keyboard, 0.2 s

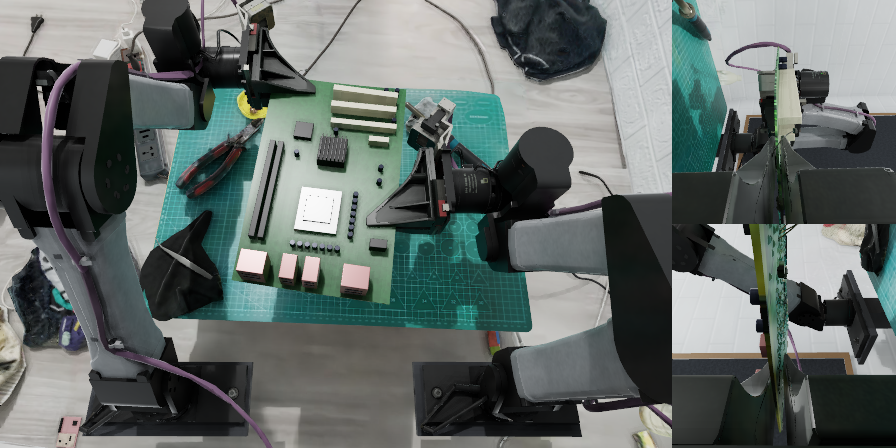R 49 459 190, -100 0 0, 0 100 -1, 4. L -41 461 390, 100 1 1, 1 -100 1, 4. Camera 622, 0 93 37, 100 0 0

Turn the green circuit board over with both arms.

R> a1 w1 x4 L> a1 w1 z39
